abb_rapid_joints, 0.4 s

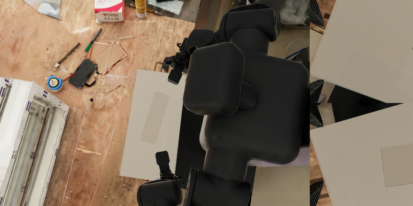R joints 26 -51 31 -139 43 60 58, 172 -228 -11, 7 13 -99, 98 -18 5, 95. L joints 3 70 -48 -145 50 76 20, 115 247 -11, 7 -5 -100, -90 -43 -5, 95. Camera 164 205 1202, 6 -23 -97, -97 -25 0
T_ROB_R: MoveAbsJ [26.5,-50.7,31.5,-139.4,42.9,59.8,58.0], vmax, fine, tool0;
T_ROB_R: g_MoveTo 94.6;
T_ROB_L: MoveAbsJ [3.0,70.2,-48.0,-145.4,49.7,75.9,20.4], vmax, fine, tool0;
T_ROB_L: g_MoveTo 94.6;

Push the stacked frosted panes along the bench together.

T_ROB_R: MoveAbsJ [22.8,-49.6,33.0,-138.3,44.2,61.6,60.5], vmax, fine, tool0;
T_ROB_L: MoveAbsJ [-5.1,70.2,-52.3,-143.6,46.5,76.3,13.5], vmax, fine, tool0;
